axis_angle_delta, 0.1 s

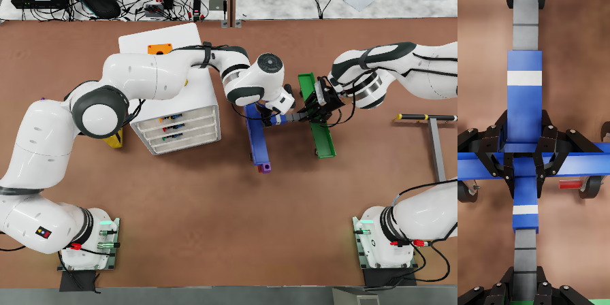R 419 -267 76, -6 62 -79, 99 11 2, 30. L 401 -117 81, 1 -8 -100, -99 -13 0, 39. Camera -98 20 1039, 36 0 -93, -1 -100 -1

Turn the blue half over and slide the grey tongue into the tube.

right position: -0.1 -0.2 -0.2; rotation: -0.68 0.49 0.54 0.7; gripper: 0.0
left position: -0.1 -0.3 -0.3; rotation: -0.75 0.65 -0.07 0.8; gripper: 0.0
